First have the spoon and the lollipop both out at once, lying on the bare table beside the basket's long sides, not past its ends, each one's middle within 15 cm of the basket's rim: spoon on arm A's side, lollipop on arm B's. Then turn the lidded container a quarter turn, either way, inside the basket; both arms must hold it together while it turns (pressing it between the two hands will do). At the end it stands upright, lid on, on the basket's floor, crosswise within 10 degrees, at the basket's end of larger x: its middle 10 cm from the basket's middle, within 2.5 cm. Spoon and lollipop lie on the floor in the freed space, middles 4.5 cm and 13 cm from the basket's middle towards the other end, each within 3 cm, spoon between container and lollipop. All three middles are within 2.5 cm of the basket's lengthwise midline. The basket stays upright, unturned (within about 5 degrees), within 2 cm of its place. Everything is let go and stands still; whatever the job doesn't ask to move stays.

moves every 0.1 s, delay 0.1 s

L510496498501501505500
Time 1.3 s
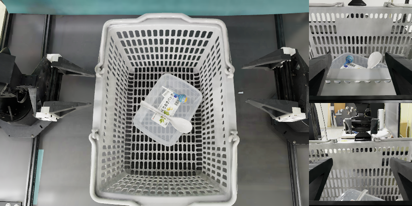C576 R545613288401484504504503600066 L459627291600505494494497400066

L520493496502501510500
L532486495502501515500
L538483494502501517500
L526485495502501511500
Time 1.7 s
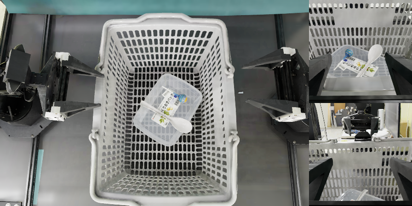C576 R545613288401484504504503600066 L466627290598520493494498400066

L524487495505502511500
L527489494508504513500
L530492492509505516500
L529494492509506516500
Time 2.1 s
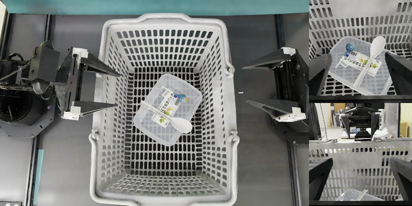C576 R545613288401484504504503600066 L477627289591542494491505401066

L527497492508507516500
L525499492508507516500
L523503493507507517500
L521504493507508516500
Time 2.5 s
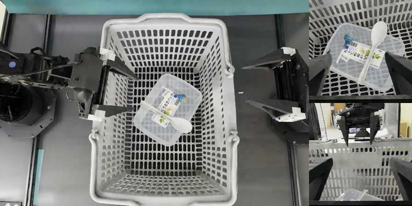C576 R545613288401484504504503600066 L486630288577563493481512402066

L519507493506508516500
L518509494505508517500
L515513495505508517500
L513515496504508517500
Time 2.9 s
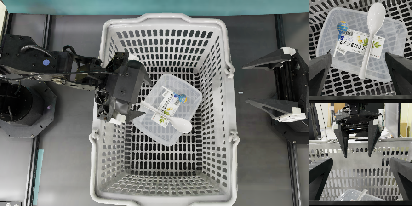C576 R545613288401484504504503600066 L492638286558581492469513406066

L511517496504508517500
L510518498503507516500
L507519499502507515500
L505516500501506513500
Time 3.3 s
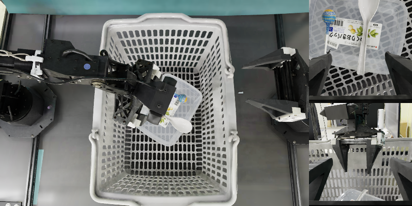C576 R545613288401484504504503600066 L495648286539592492459509409066

L504510500501505510500
L503506500500504508500
L502501500500503505500
L501498500500502503500
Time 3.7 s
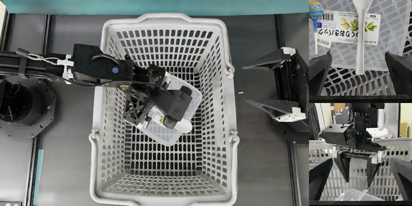C576 R545613288401484504504503600066 L496657286522597492453503412066

L502495500500502502500
L503494500500502501500
L502493500499502501500
L502493500499502500500
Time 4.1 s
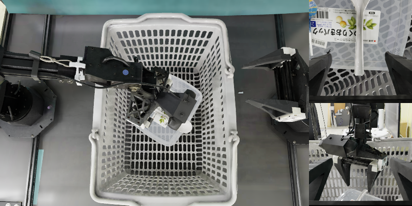C576 R545613288401484504504503600066 L496661287514599492452500412066

L502493499499502500500
L503490499
L503487498
L503485498500501497500
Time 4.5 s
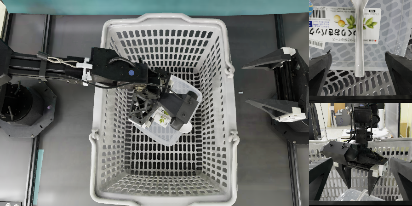C576 R545613288401484504504503600066 L495664287511599492451498413066

L503485498500501497500
L503485498499501496500
L503485498499501496500
L503485498499501496500
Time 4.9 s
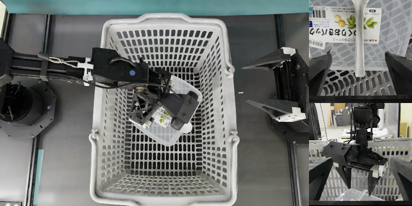C576 R545613288401484504504503600066 L496664287511599492451498413066

L503485498499501496500
L502485498499501496500
L503484498499501496500
L503484498499501496500
L503484498499501496500
L502485498499501496500
L502485499500501496500
L502485499500501496500
L502484498499501496500
L502485498499501497500
L501486498499501497500
L502485498499501496500
L503484498499500496500
L503485498499500496500
L503484498499500496500
L503484498499501496500
L503484498499501496500
L503485498499500496500
L502485499500501496500
L501499498500500498470
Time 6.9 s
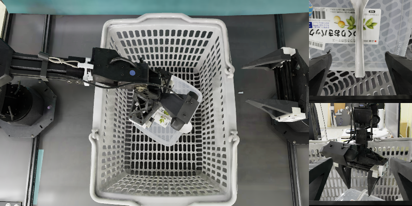C576 R545613288401484504504503600066 L496664287511599492450498413066

L501513497501499499470
L499517496501499500482
L499512496
L500504495
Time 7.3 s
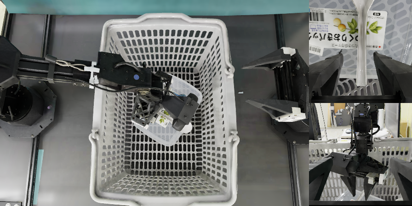C576 R545613288401484504504503600066 L496671288509599494452499412037

L500500495
L500495495499501498463
L500492495499501498463
L500490495499501498478
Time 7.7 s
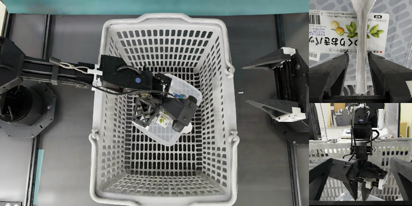C576 R545613288401484504504503600066 L496674288509599494452499412011

L500490495499501498490
L500490496499501498490
L500490496499501498490
L500475495499499497491
L500460496500496495491
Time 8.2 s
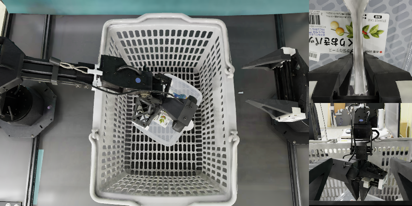C576 R545613288401484504504503600066 L496673288509599494452499412011

L501460496500497495490
L504449495499497492491
L503443494499496492491
L503435495500495491491
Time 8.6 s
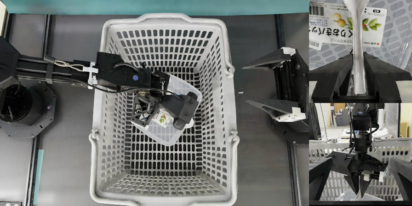C576 R545613288401484504504503600066 L495667288509599494457499410011

L502446495500497492491
L498446495500497492491
L495443494500495492491
L494436494500494491491
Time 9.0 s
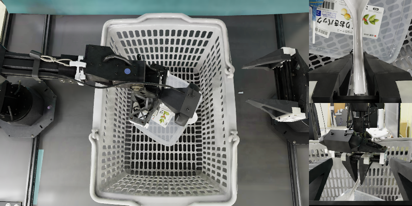C576 R545613288401484505504503600066 L495655287512599496463501407011

L495446494500496491491
R495498501501500497500 L489449493500496491491
R489495501502501493500 L484447492500494491491
R485491502502501492500 L480441491499494490491
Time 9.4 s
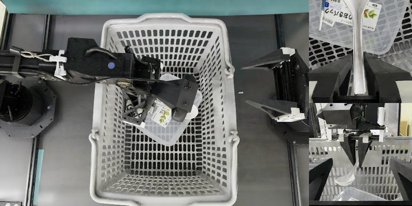C576 R544613289401488505505501600066 L492642286517599499472503404011

R488491501501500494500 L484451493499496491491
R486492501500500492500 L478456492499497492491
R483490502500501490500 L472458491499496493491
R479489503500501488500 L464457489499496493491
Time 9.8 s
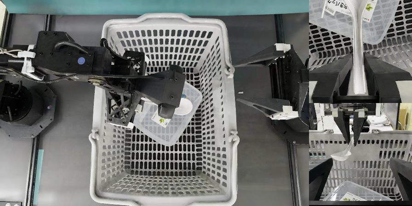C576 R538612289400499505505499600066 L486630284522598499479504402011

R485491502500501491500 L471467491499498495491
R486493503498501491500 L468474491498499495491
R486493503496501490500 L462478491498498496491
R484494503495502489500 L456477488498497495491
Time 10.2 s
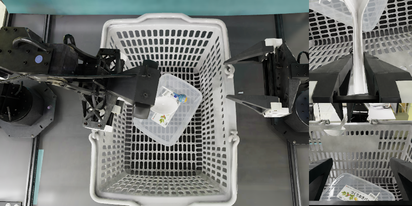C576 R533611290401513507507500600066 L476624282525597499484504401011

R488493502496501492500 L466481490499499496491
R490494502495502493500 L466485491499499496491
R489494503494503492500 L461489492499498497491
R488496503493503490500 L455490489499498496491
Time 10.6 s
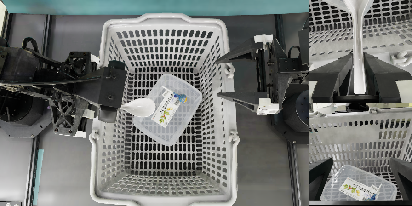C576 R528611291404526508510505599066 L464621279527596500488503401011

R491495502495502493500 L466491491499499497491
R492496502494503493500 L466493492499499497491
R491497503493504492500 L462495493499498497491
R490498503493504491500 L456495491498499497491
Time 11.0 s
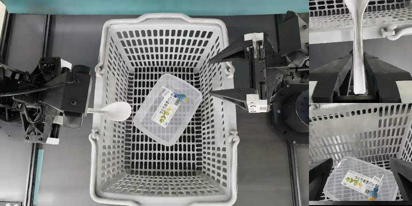C576 R525613292408537509513510599066 L454620276529596500491502400011

R493497503495503494500 L467496493499500497491
R493498502495503493500 L467500493499499498491
R492500503495504492500 L464505493499498498491
R491502503494505490500 L459507491498498497491
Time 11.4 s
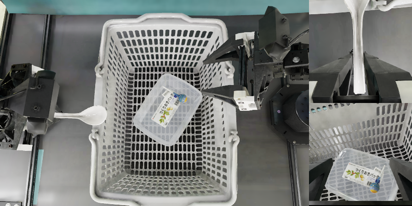C576 R522616294414550510520515597066 L441621273530595499495501400011

R494499503496504493500 L470505494499499497491
R495500503496504493500 L473512494499499498491
R494502502495504492500 L473520495500498500491
R493505503495505490500 L470525493499499500491
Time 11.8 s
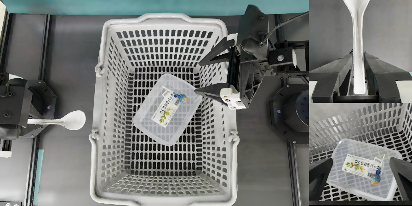C576 R519619295421560511525517595066 L432625271532595499499500400011

R495501502496504494500 L478518495
R495503502497504493500 L485522497500501500491
R495506502496505492500 L488531499501500502491
R495510502496505490500 L488537498501501504491
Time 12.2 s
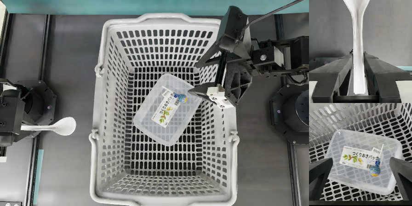C576 R517624296431571511534518592066 L424635269530595500500500400011

R496503501497504494500 L491527498
R496505501498504493500 L495527498499501502491
R496508502498504492500 L498533498499501502491
R496512500497505490500 L499539499500501503491
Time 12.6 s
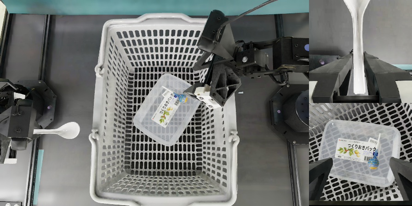C576 R515630297441580512541516590066 L422646268527596499499500400011

R498506500498504493500 L500528500
R498508499498503493500 L502529500500500502491
R498511499498503491500 L502535501500500503491
R498517499498504489500 L503540501500500503491
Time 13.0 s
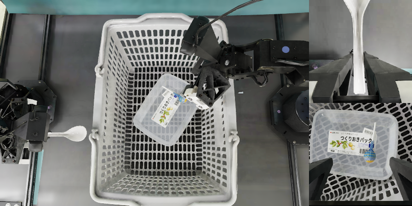C576 R515636297451587512546513588066 L422656268524597499499500400011

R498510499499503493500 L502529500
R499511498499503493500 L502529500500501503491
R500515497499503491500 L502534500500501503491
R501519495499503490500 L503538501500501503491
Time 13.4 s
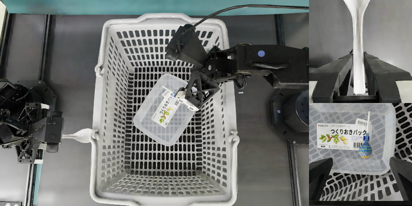C576 R514645298465593512552508585066 L423668267520598499499500400011

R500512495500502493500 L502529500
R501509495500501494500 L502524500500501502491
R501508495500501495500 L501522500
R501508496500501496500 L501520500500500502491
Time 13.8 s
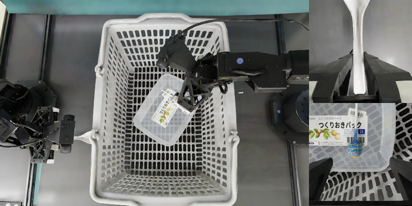C576 R515654297478597512555502584066 L424680268517599500499500400011

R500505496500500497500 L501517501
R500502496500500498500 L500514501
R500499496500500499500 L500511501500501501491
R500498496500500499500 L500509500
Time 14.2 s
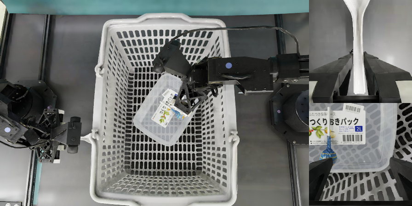C576 R516659297484598512555499583066 L425686267515599500499500400011

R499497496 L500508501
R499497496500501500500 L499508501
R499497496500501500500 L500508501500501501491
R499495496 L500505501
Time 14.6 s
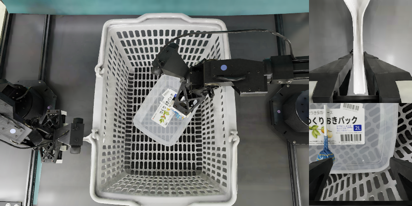C576 R516661297488599512556497583066 L425688267515599500499500400011

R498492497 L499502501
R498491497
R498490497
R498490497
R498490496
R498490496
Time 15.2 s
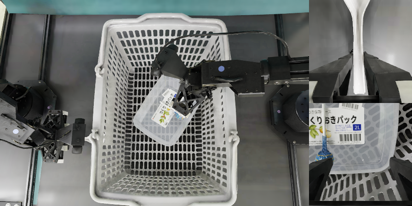C576 R517662296489599512556496583066 L425690268514599500499500400011

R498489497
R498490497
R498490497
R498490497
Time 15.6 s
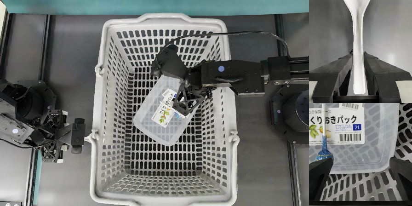C576 R517662296489599512556497583066 L425689268514599500498500400011

R498490497
R498489497
R498489497
R498489497
R498490497
R498490497
R498490497
R498490497
R498489497
R498490497
R498489497
R498490497
R498490497
R498490497
R498490497
R493490483500500502500
R488490469499501501500
R489491469
R490496472
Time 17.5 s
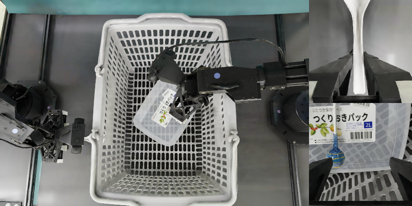C576 R514663291490599511557496582066 L425689268514599500498500400011

R490501476499501502500
R493509484500501502481 L501505499
R495515489500500502481 L501510499
R497513495500500503489 L500514499
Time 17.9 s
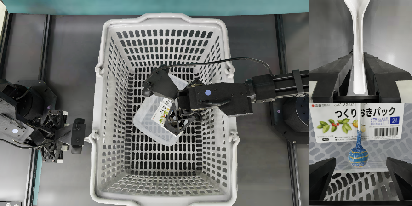C576 R511668284491599511557497582048 L425690267514599499498499400011

R501511497 L500514499
R502505498 L500512500
R502503498 L499510500
R501499498500500501460 L499506500500500500527
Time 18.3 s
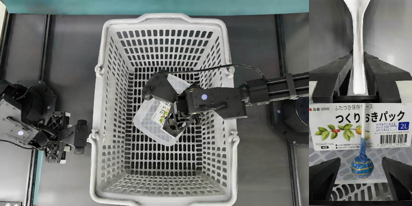C576 R511673284490599511558497582047 L425694267514599499498499400011

R501495498500500501460 L499503501500500500527
R501493498500500502468 L499502501500500501520
R501492498500500502478 L499502501
R501492498500500502478 L499502501
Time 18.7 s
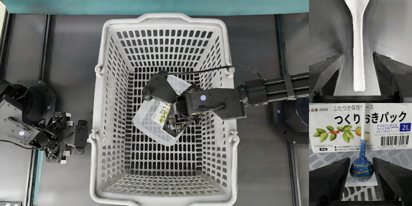C576 R511674284491599511558497582024 L425695267514599499498499400036

R501492498500500502478 L499502501
R501492498 L499502501
R501478498500497503490 L498488502501499499500
R501463498500494504490 L497475502501499498500
R500442497499491506490 L496458500500500496500
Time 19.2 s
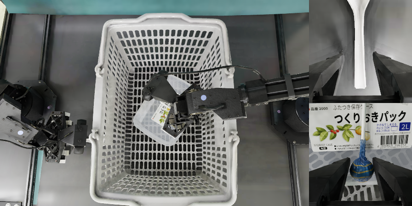C576 R512672284491599510555496583024 L424691268515599500499500400036

R497427497499490508490 L498446498499500494500
R501421497499489509490 L498440498499500493500
R505421497499488509490 L498439498500500493500
R513423496499486509490 L499438498500500494500
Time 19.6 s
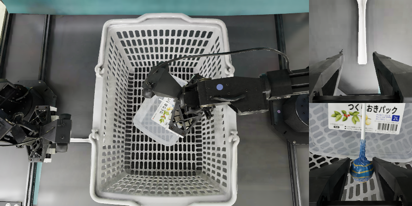C576 R512653283486599508545499589024 L422675268520598499499500400036

R520426495499486509490 L500438498500500494500
R532433492499487509490 L502437498499499495500
R540439488500488509490 L503437498499499496500
R542454487501490507490 L504444498
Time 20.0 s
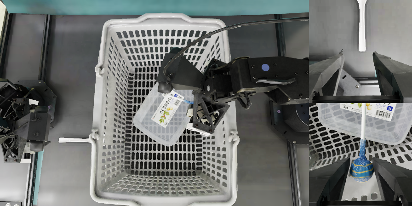C576 R522629281476597505529502596024 L422652268526597499499499400036

R543469486501491505490 L505452498
R542479487501493503490 L505456498
R528486492501495502490 L505470498
R529490492501496502490 L504471498500500498500
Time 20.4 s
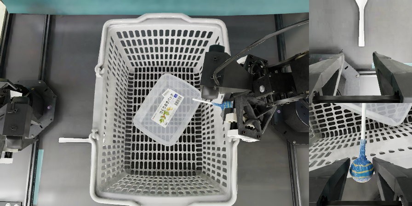C576 R534621276472596503521503598024 L422638268528596499499499400036

R535493491502496502490 L505466498
R542493489502495503490 L505460498
R530495492501496502490 L505471498
R529499492501496501490 L504485498
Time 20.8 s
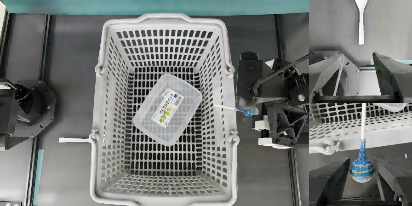C576 R544619273470595504516501599024 L422628268528596498500499400036

R533502492501497501490 L504494498
R540502489501495502490 L504497499
R528501492501496502490 L504497498
R527507493502496501490 L504497498
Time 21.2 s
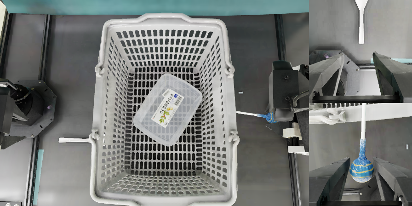C576 R557619270467594503510500599024 L422626268528596499500499400036

R531513493502496501490 L504497498
R537515490502494501490 L504497498
R525510493501496501490 L504497498
R520518495502497499490 L504497498
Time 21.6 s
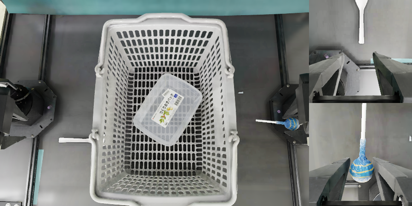C576 R567623267466594502505499600024 L422626268528596499500499400036

R521527496 L504497498
R525531493501497498490 L504497498
R517521494501497498490 L504497498
R510525497501499497490 L504497498
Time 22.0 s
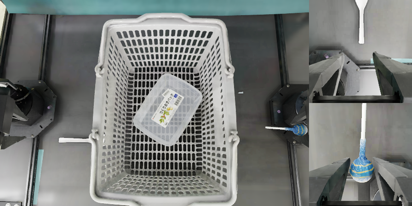C576 R574632265467595502502499600024 L423626268528596499500499400036

R508533498501500497490 L503497499
R509541497501500496490 L502498499
R507528496501499497490
R503529498501500497490
